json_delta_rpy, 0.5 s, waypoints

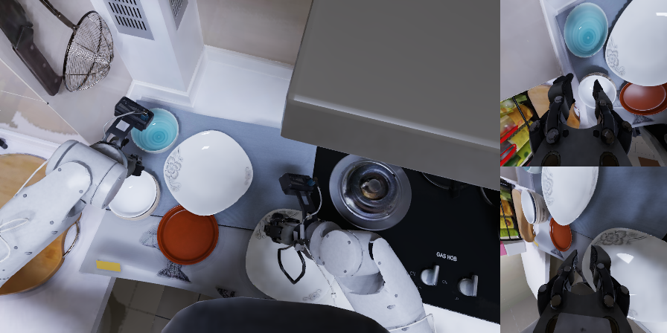R 349 -4 102, 26 62 -74, 20 -79 -59, 23. L 451 314 163, 45 11 -89, -32 -91 -27, 33. Camera 193 15 957, 32 4 -95, 12 -99 0

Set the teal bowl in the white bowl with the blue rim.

{"right": {"position": {"x": -46.2, "y": -190.6, "z": -30.7}, "rotation": {"roll": 6.9, "pitch": 8.0, "yaw": -5.7}, "grip": 0.20}, "left": {"position": {"x": 89.5, "y": -68.0, "z": -75.9}, "rotation": {"roll": 16.3, "pitch": 15.0, "yaw": 6.2}, "grip": 0.26}}
